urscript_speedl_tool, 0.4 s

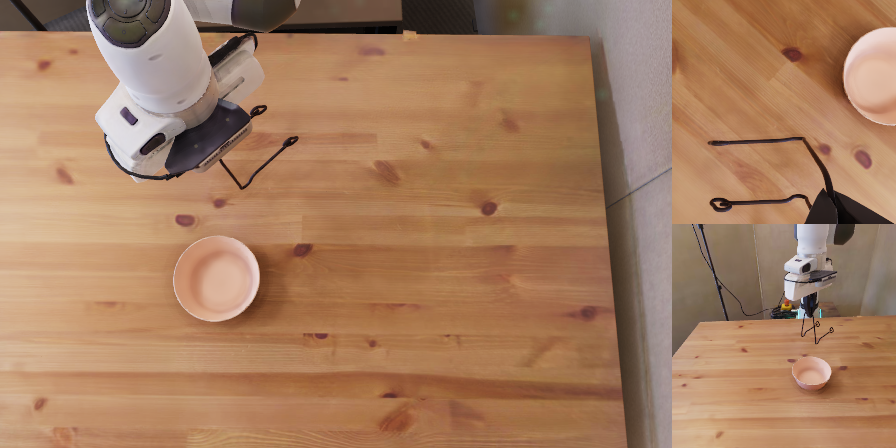R -174 779 293, 1 100 -1, -73 0 -69, 5. Camera 954, 0 97 23, 100 1 0

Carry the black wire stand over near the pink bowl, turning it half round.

speedl(in_tool([-0.091, 0.110, -0.001, -0.01, -0.01, 0.71]), a=5)
rq_move(255)
